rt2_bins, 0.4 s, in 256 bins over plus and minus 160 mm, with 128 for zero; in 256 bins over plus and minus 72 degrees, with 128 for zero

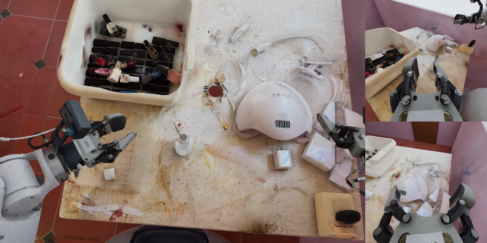R 450 -335 197, 92 27 -29, 28 -96 -1, 126. L 370 128 186, 58 -81 -13, -80 -59 13, 36. Camera 169 -5 853, 32 3 -95, 8 -100 0

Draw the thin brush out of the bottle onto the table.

0 128 128 128 128 128 128 0 124 105 123 123 124 120 186
